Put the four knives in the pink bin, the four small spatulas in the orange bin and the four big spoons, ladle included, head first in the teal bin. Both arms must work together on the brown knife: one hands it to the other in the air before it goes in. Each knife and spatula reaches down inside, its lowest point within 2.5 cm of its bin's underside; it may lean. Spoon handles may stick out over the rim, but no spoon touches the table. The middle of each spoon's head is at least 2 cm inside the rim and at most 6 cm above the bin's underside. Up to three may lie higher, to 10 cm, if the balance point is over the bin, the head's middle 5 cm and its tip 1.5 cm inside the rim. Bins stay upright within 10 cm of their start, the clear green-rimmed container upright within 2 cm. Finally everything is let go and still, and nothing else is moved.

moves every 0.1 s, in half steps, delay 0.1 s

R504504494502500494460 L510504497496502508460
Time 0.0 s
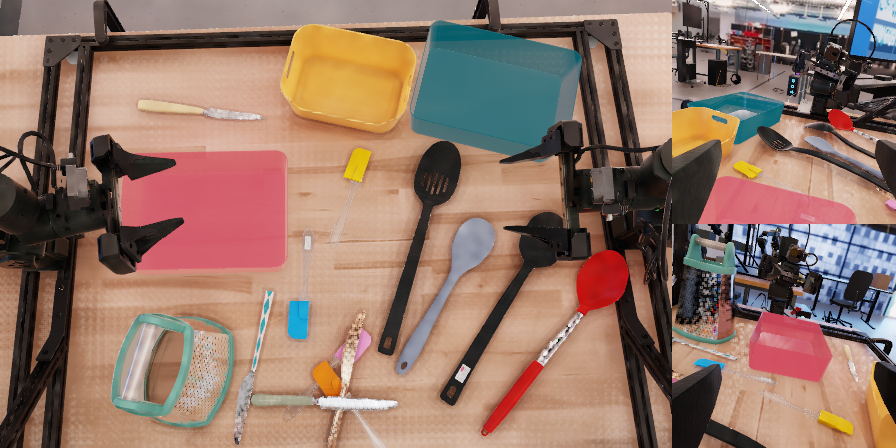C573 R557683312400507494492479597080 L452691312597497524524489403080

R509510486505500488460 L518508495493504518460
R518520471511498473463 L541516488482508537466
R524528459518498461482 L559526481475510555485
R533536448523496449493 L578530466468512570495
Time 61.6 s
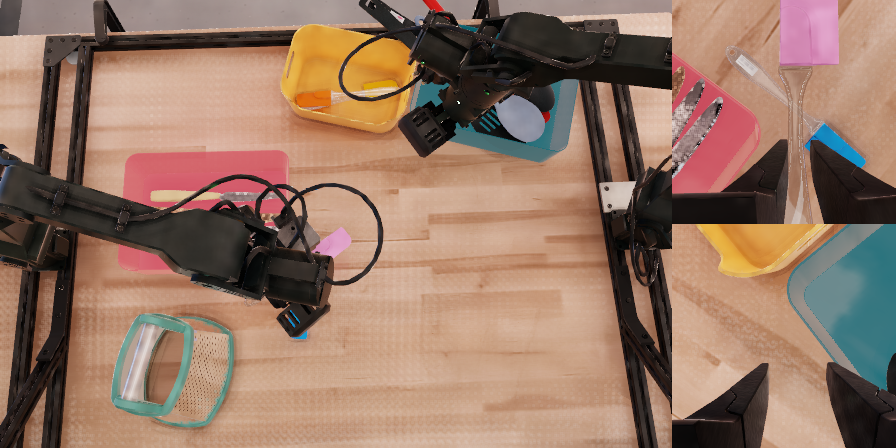C573 R536712347480598505581513557028 L480710294524596515556499417010

R425506404488530501500 L463494632510558499491
R425506406488530501500 L471496633512558499491
R425506406488530501500 L499494630512552497491
R425504406488532501500 L523494627510546497491
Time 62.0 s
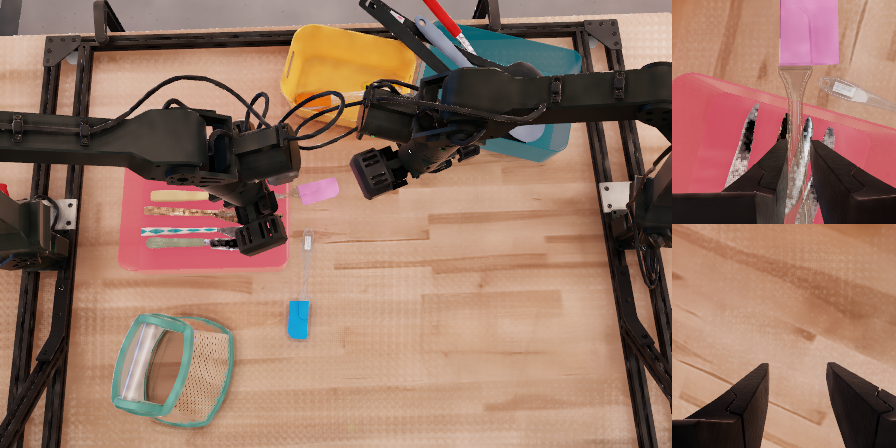C573 R522713328480598502591518537028 L473710323529595509519504402010

R425504406488532501500 L552490623506538496491
R425504406488530501500 L566490622506536498491
R425504406490530501500 L574488622506534498491
R425504408488530501500 L576488622506534498491
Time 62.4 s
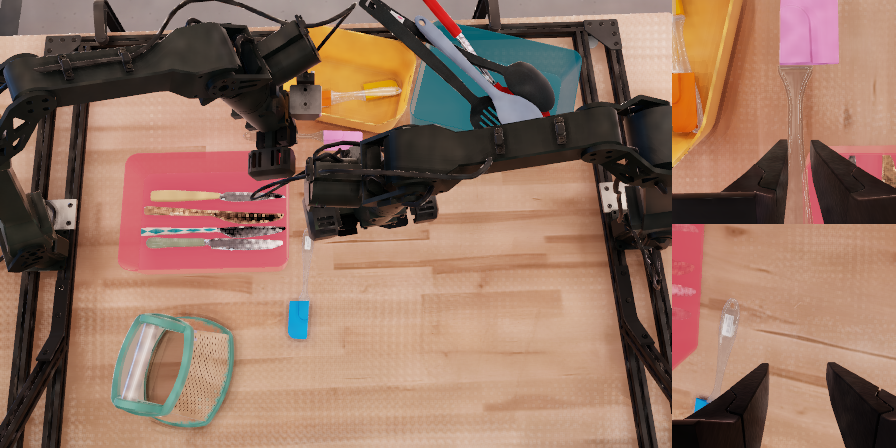C573 R507715310479598499597521516028 L485709349532595504494506400010

R432504416490528499500 L568488610506530496491
R440504425490526499500 L561490597506528496491
R459502448494518500500 L543490566504518498491
R474500469496510500500 L526494541502512498491
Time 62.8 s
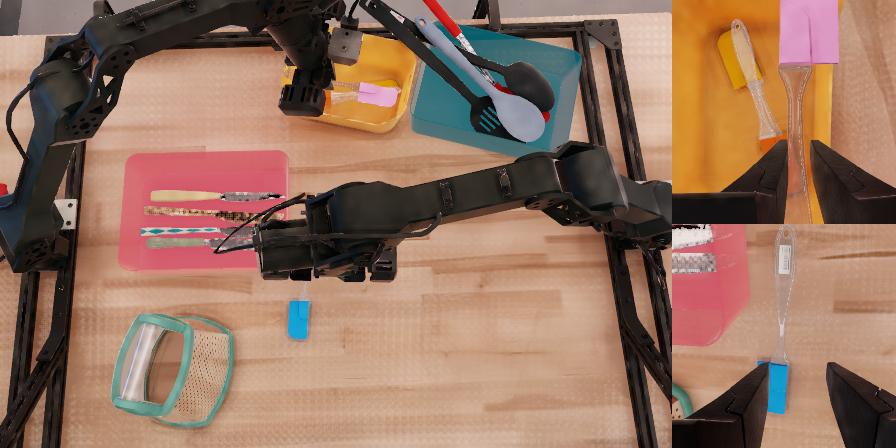C573 R496716295479598497598521497028 L496709370533594500475508403010

R489500487 L511496517
R496500496 L506494506
L502496500
L502496500
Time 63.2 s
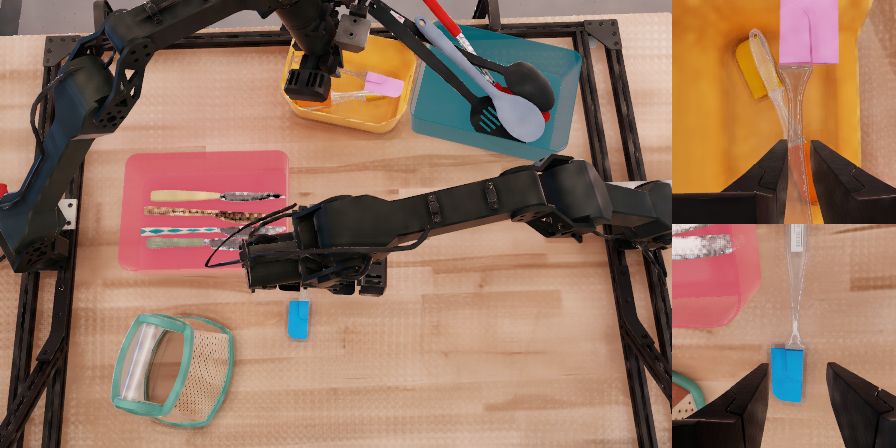C573 R494716293479598497598521496028 L498709372534594499474508404010

L502496500
L502494500
L502496500
hold
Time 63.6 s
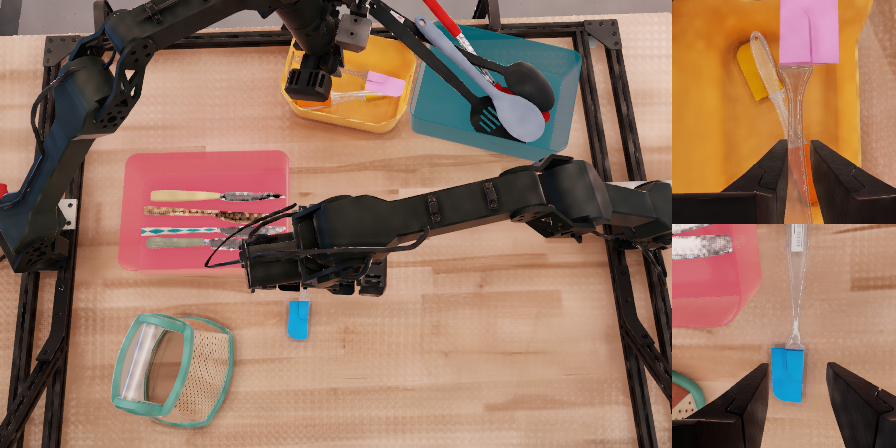C573 R494717293479598497598520496028 L498709372534594499474508404010

hold
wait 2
R498510500 L500510502500500502491
R498522502 L502520504
R496544504500502498500 L502546506498500506491
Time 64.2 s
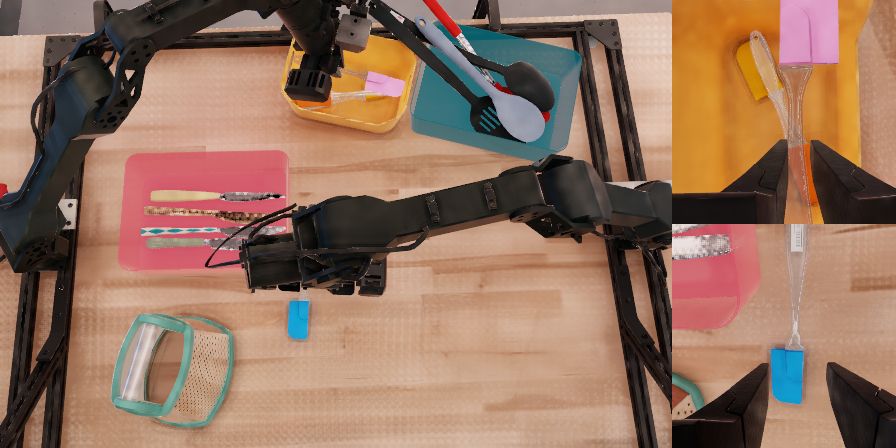C573 R494718294479598497598520496028 L498710372534594499474508404010

R490562505 L502568506495500510491
R490566503500502496500 L500576506493500510491
R490562503 L500574506493500510491
R494546504 L502556504496500508491
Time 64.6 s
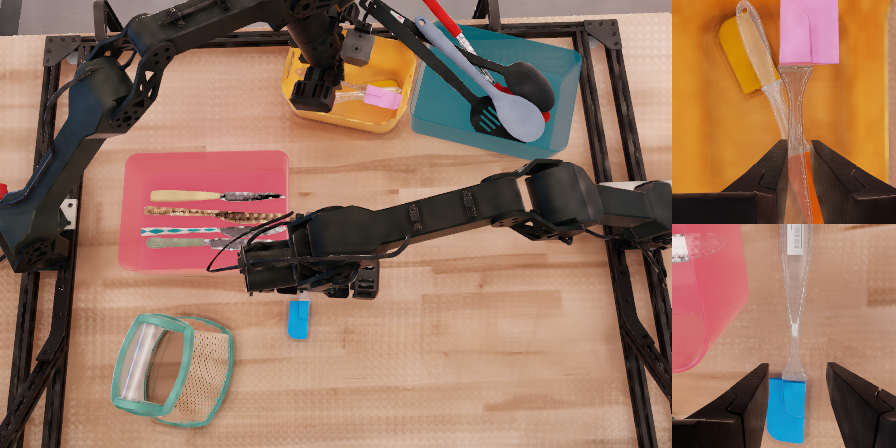C573 R493730295481598498598518495028 L498723373528596496474503404010

R494532500 L500540502
R496520500 L500522498
R498512500 L500514500
R500506500 L500506500
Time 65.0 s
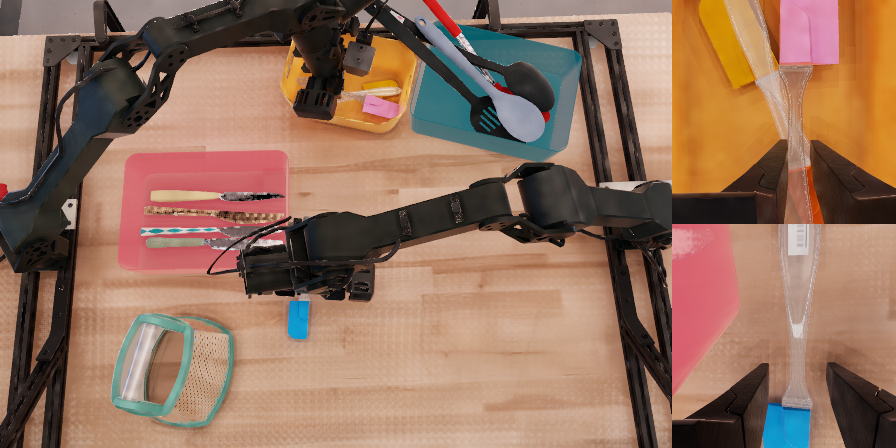C573 R492734294481598498598519494028 L498729373526596494474502404010

R500506500
R500504500
hold
hold
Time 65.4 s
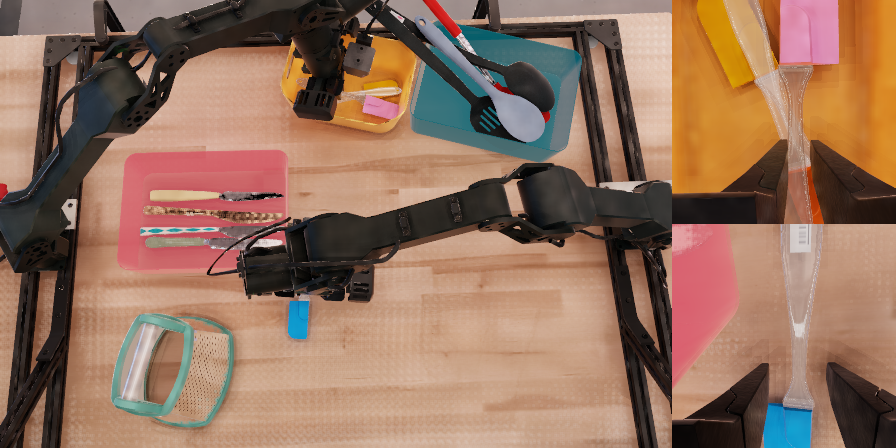C573 R492735294481598497598519494028 L498729373526596494473502404010

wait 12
R500502500500500498472 L500500500500500502515
R500502500500500500472 L500500500500500502515
R500500500500500500484 L500502500500500500513
R500500500500500500492
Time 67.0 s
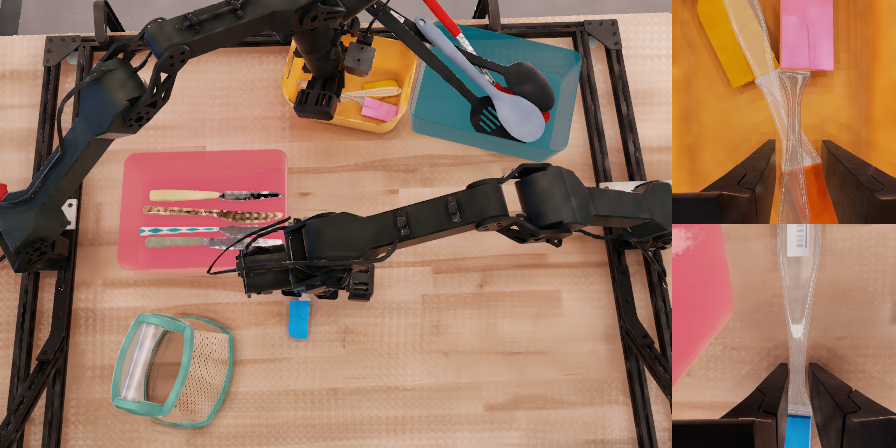C573 R492736295481598498598518494008 L498729373526597495473502404024

R500500498500500500492
R500500498500500500492
hold
hold
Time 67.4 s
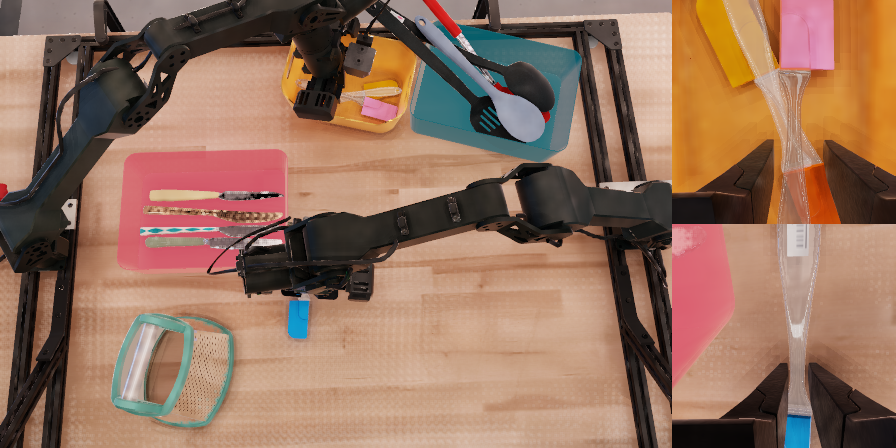C573 R492736295482598498598518494008 L498729373526596495473502404024

hold
R500488500 L498488500
R500476500 L496478502
R502450504500498504492 L490452497502500496500
R504430508500496506492 L484432491504500492500
R516424531504488506492 L469420472506506492500
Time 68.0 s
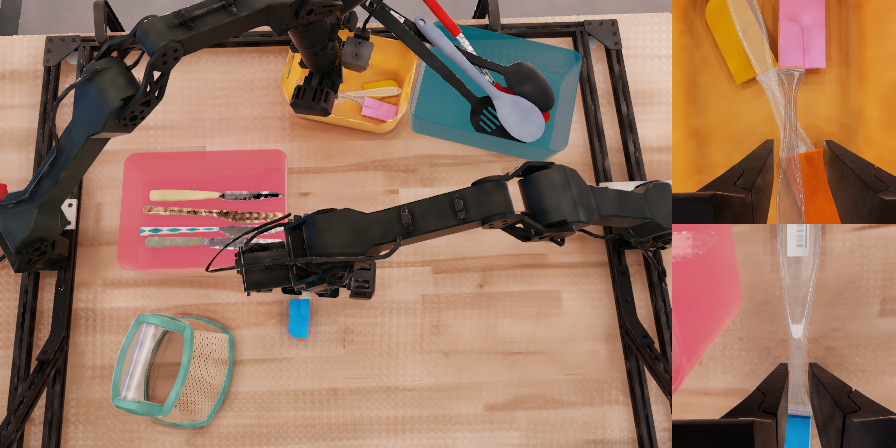C573 R492728295480598497598520495008 L496721372528596496474504404024

R529426554506478504492 L460416454506510492500
R546440581510466505492 L448422431506514494500
R555452597512460505492 L440426419506516496500
R558462607514456503492 L435434410508516496500
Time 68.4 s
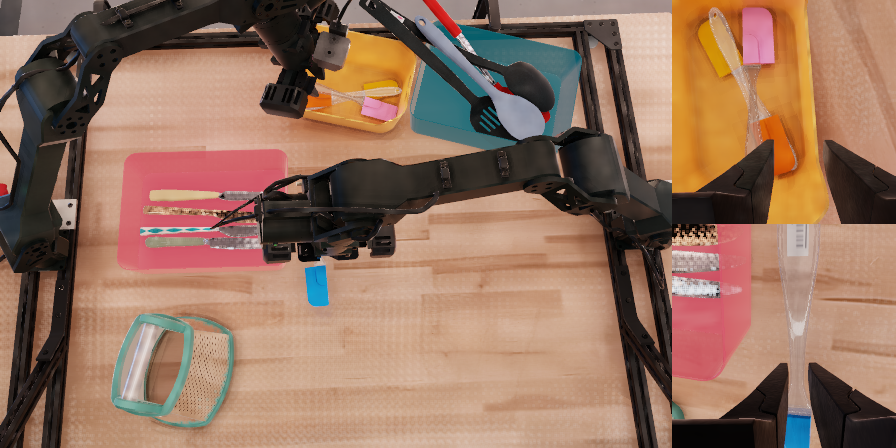C573 R499715310478598498596522517008 L487705361532595497466509407024

R554462611514452503492 L433442408508518494500
R550468615512448503492 L429456404508518494500
R546474619512446505492 L427464402508518494500
R534480622512442505492 L425474398510520495500
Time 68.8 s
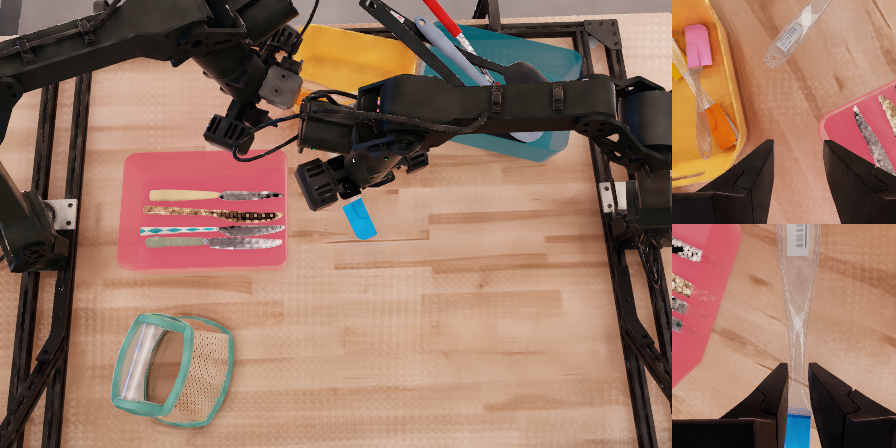C573 R509709333477597497584521551008 L473694342535594499455516412024

R522482621514438505492 L423482396510520497500
R504488622512436505492 L423490396510520497500
R490494624512434505492 L423496396510520495500
R482498613510442505492 L431502406508516494500
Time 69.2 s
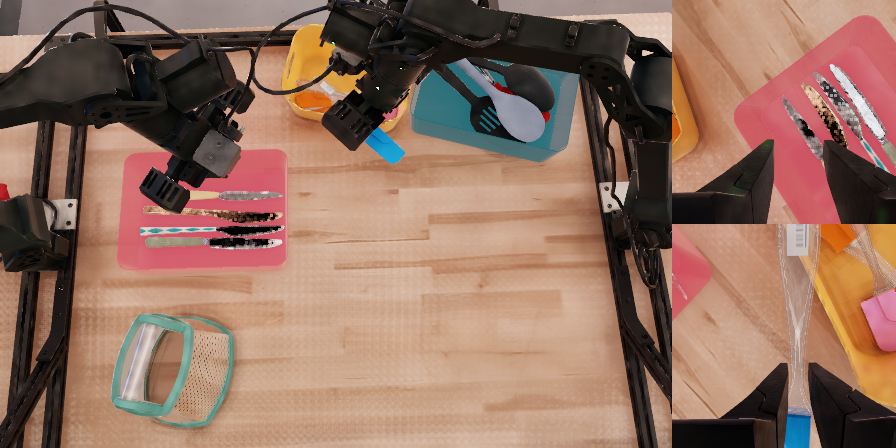C573 R509706357476597493553519583008 L459691322538592500443524421024

R481498601510448507492 L438502417508514496500
R482498567506464504492 L457502442506510498500
R490498544504476504492 L472502464504508498500
R495498516502490502492 L489502485
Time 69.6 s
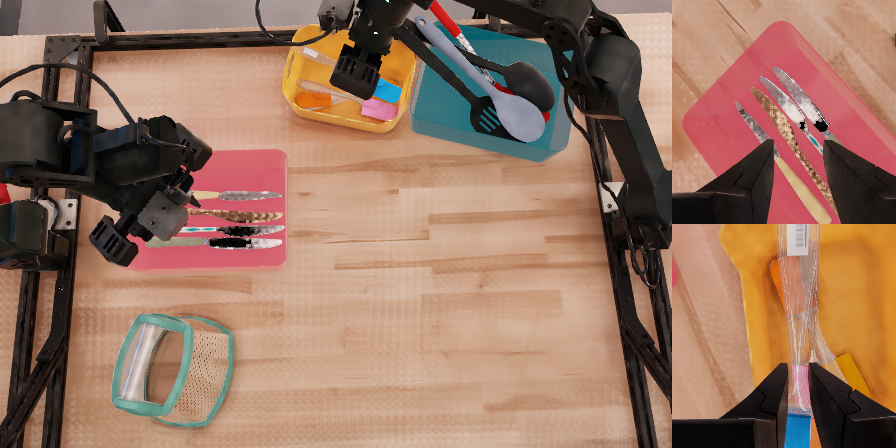C573 R506707371476597490528517594008 L450691310541591501438529427024

R500496506 L496500496
hold
hold
hold
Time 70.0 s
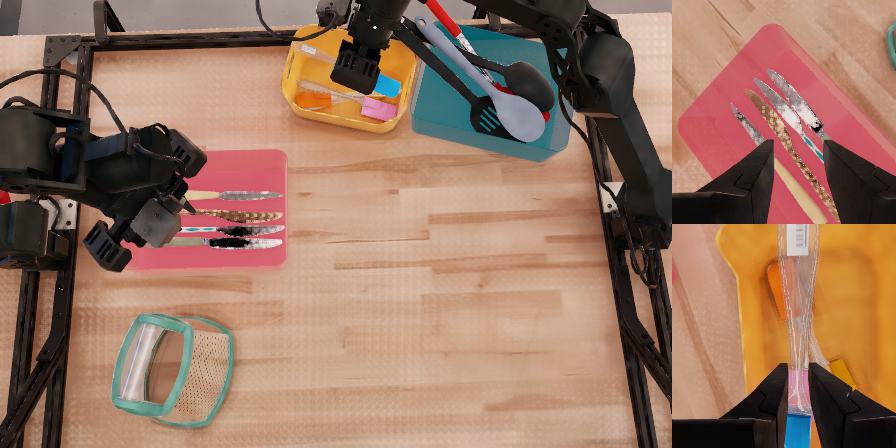C573 R505706371475596490527517595008 L449691309541591501437529428024

hold
R496506496502492500492
R495512490504484500492
R493538484504476496492
R493562482502472492492
R495574486499478490492
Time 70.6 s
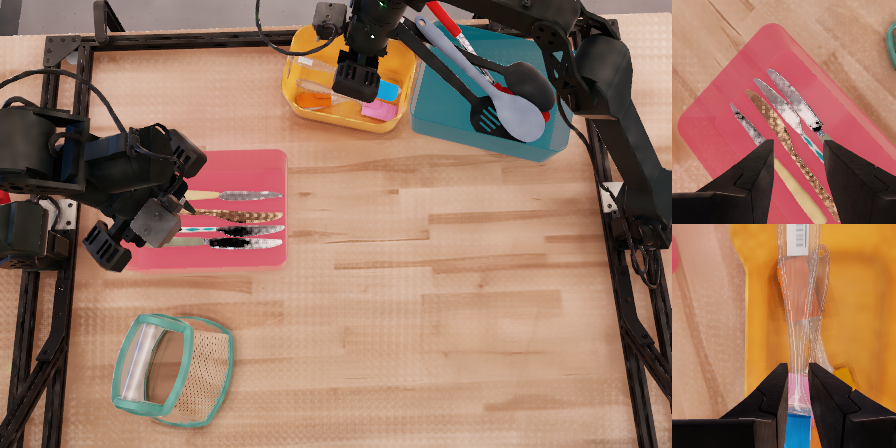C573 R504713368479597489513514598008 L449691309541591501437529428024

R496578492497486488492
R498562496496494492492
R498544498498498496492
R500524500
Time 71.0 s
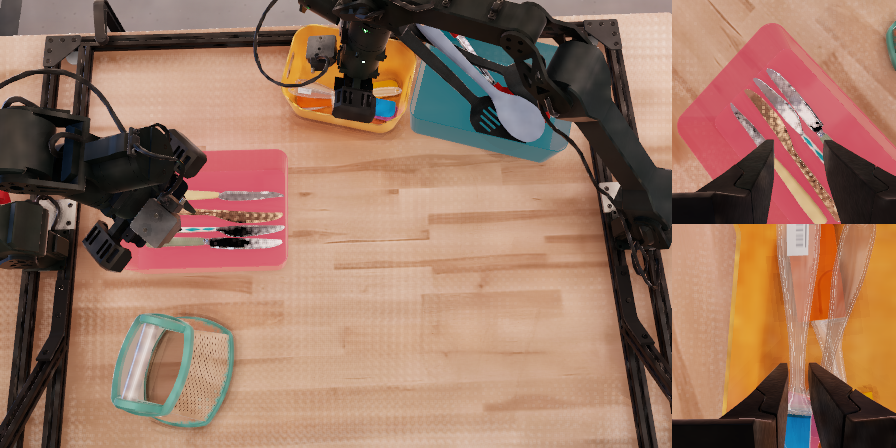C573 R504726367485598486508516598008 L449691309541591501437529428024

R500514500
R500506500
hold
hold
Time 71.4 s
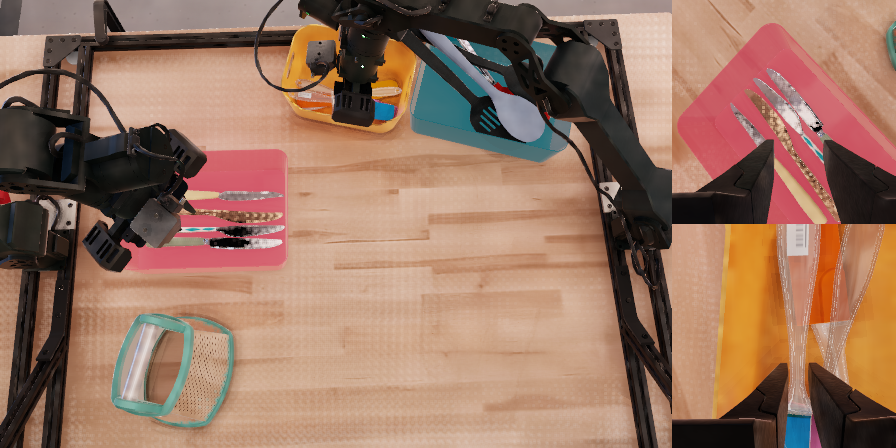C573 R504728367485598486508516598008 L449691309541591501437529428024

hold
R500502500500500500517
R498502498500500500517
R500490500500500500513
R502478500
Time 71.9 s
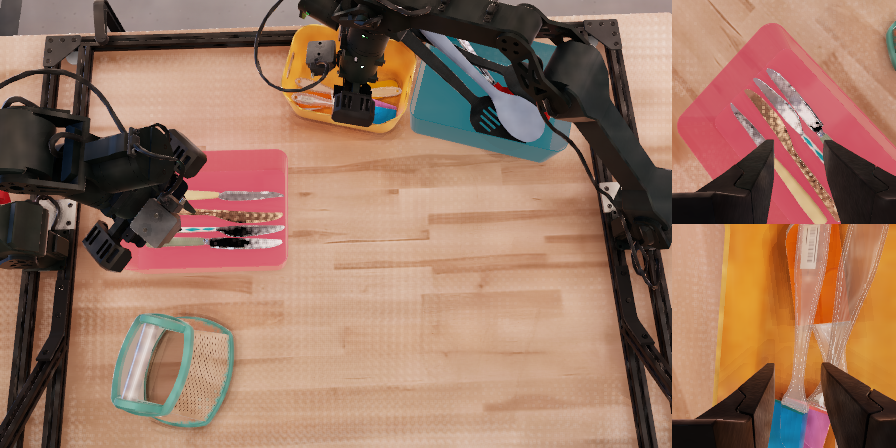C573 R504727367485598486508516598023 L449691309541591501437529428024

R510454497502498502500
R516432493502498504500
R534422472504494508500
R548422454505490510500
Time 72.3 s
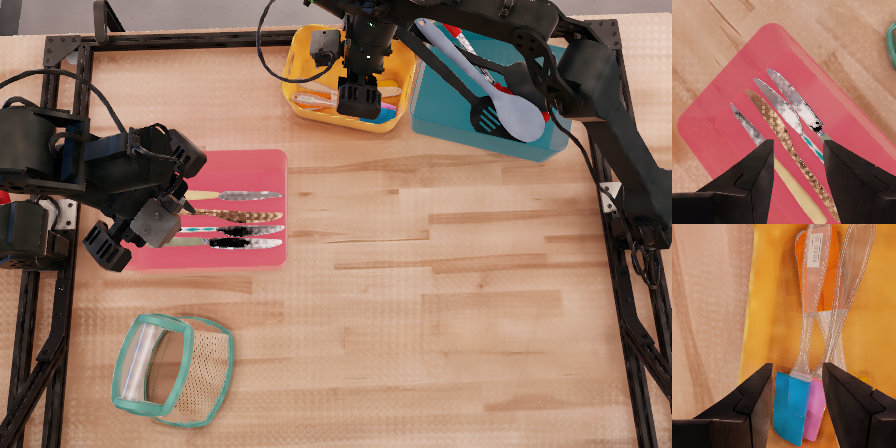C573 R507715365483598486506515599023 L449691309541591501437529428024

R566430429509484511500
R575438414511480513500
R581450406511480513500
R583456406511480513500
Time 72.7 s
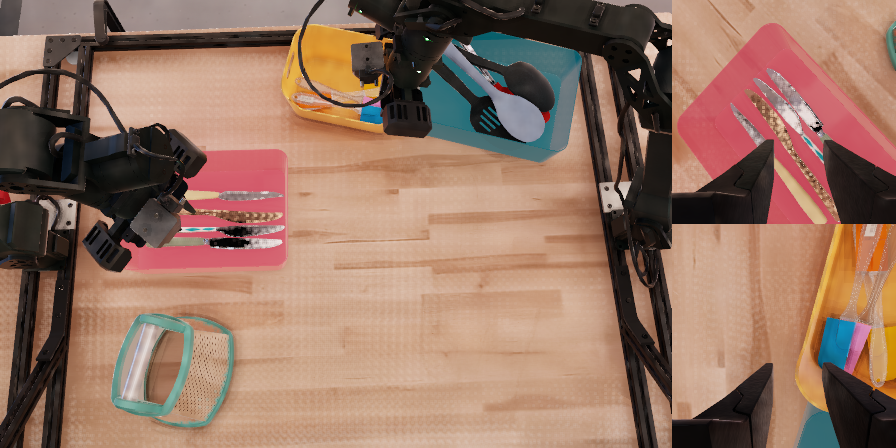C573 R521702348476597490492508599023 L449691309541591501437529428024

R583462404511478513500
R583466402511478513500
R587474402513478511500
R587474400515478511500
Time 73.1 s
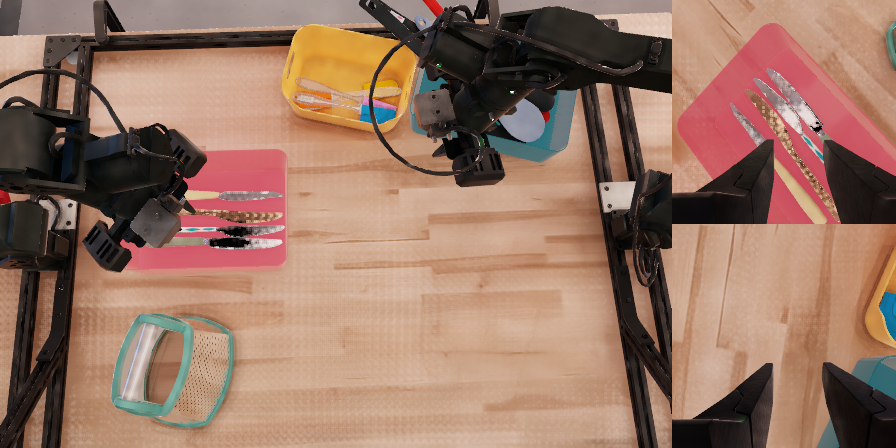C573 R538694328469595494476499597023 L449691309541591501437529428024

R579480412513482511500
R570484422511484511500
R549492446508490506500
R530494466506494504500
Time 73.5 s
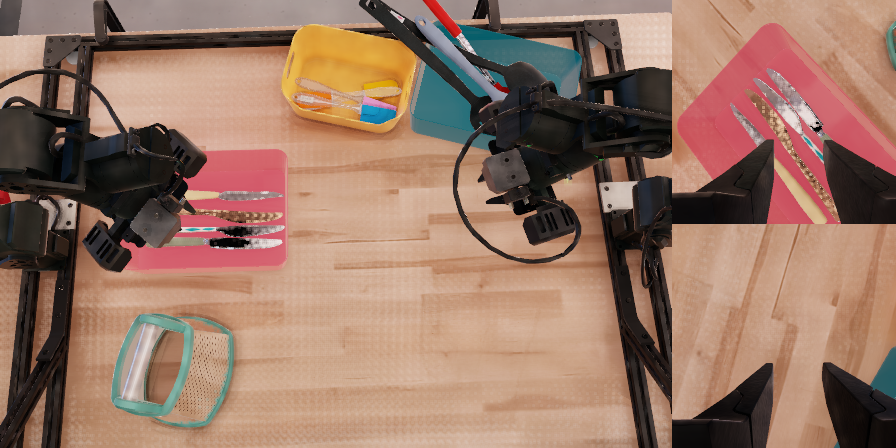C573 R552690311463593498466488593023 L449691309541591501437529428024

R513496487
R504500494
hold
hold
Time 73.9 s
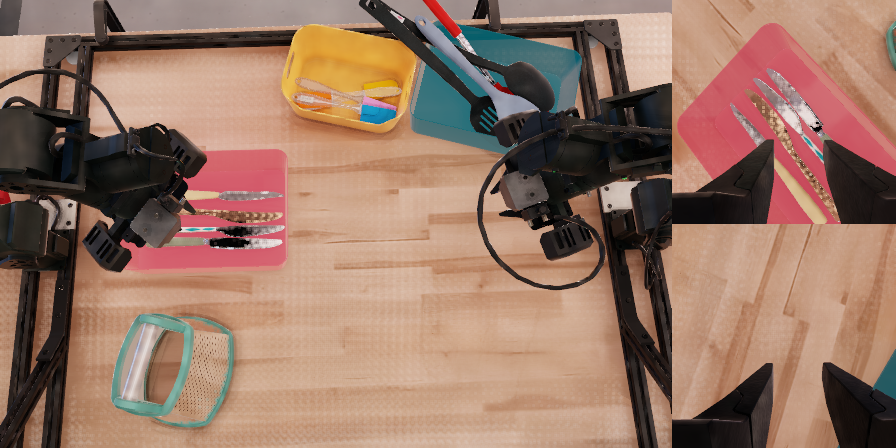C573 R554690310462593499465487593023 L449691309541591501437529428024

hold
hold
hold
hold
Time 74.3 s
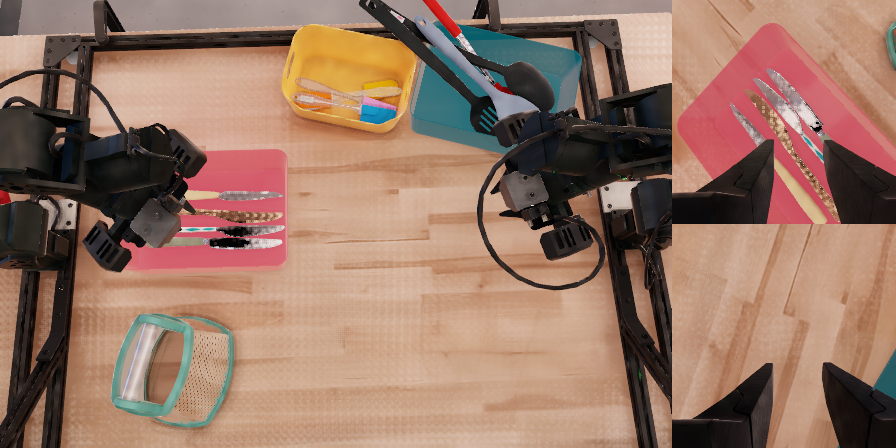C573 R554690310463593499465487593023 L449691309541591501437529428024

hold
hold
hold
hold
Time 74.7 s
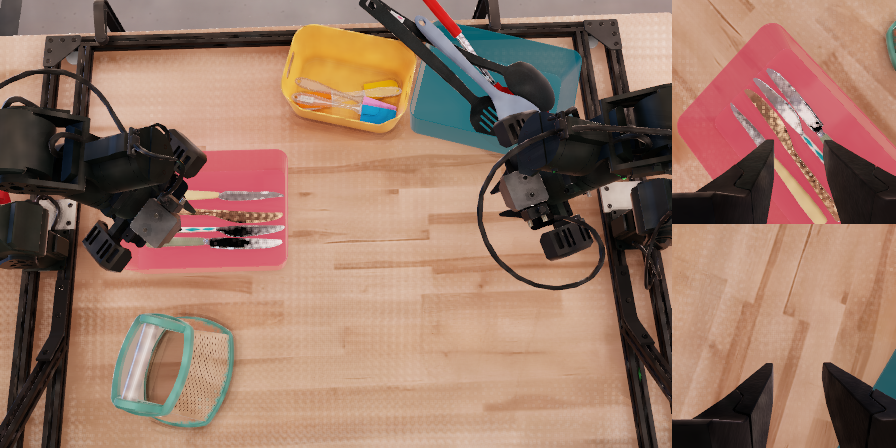C573 R554690310462593499465487593023 L449691309541591501437529428024

hold
hold
hold
hold
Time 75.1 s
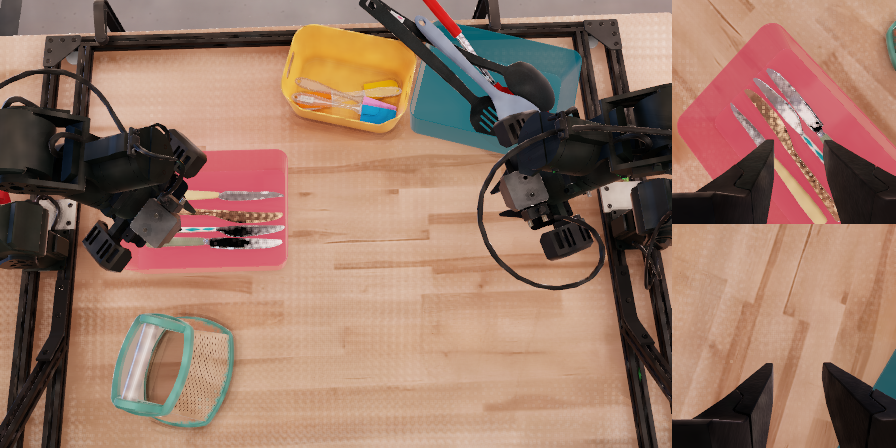C573 R554690310462593499465487593023 L449691309541591501437529428024

done
